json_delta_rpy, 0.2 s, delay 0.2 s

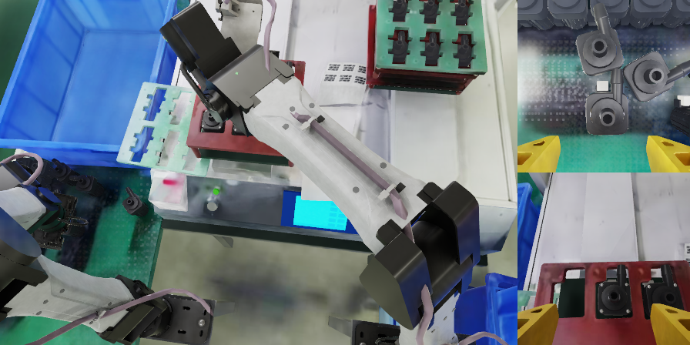R 421 108 375, 74 5 -67, 1 -100 -6, 61. L 152 508 120, 1 43 -90, 100 -1 0, 56. Camera 54 6 880, 32 9 -94, 13 -99 -6

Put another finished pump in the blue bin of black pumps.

{"right": {"position": {"x": -1.3, "y": 1.3, "z": 0.4}, "rotation": {"roll": 0.1, "pitch": -0.1, "yaw": 0.2}, "grip": 0.66}}
